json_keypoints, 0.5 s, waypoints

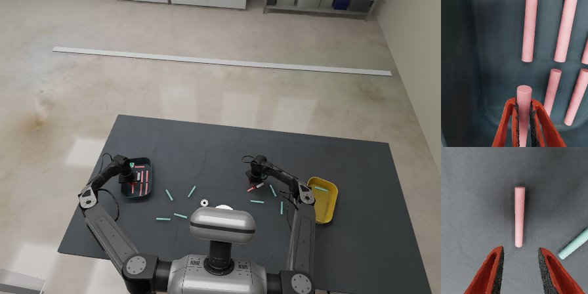R 537 -140 66, 0 0 -100, -80 -59 0, 30. L 477 505 54, 1 1 -100, 22 -98 -1, 9. Camera -107 -3 1363, 56 4 -83, 9 -100 2
{"right": {"points": [536.1, -139.3, 185.6, 556.7, -124.8, 65.7, 516.5, -154.6, 65.6]}, "left": {"points": [475.7, 504.0, 173.6, 479.7, 490.8, 53.5, 473.3, 519.3, 53.7]}}

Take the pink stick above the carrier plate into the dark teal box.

{"right": {"points": [536.0, -138.9, 185.6, 556.6, -124.4, 65.7, 516.2, -154.4, 65.6]}, "left": {"points": [476.9, 498.9, 138.6, 479.3, 490.1, 18.5, 475.1, 509.7, 18.7]}}
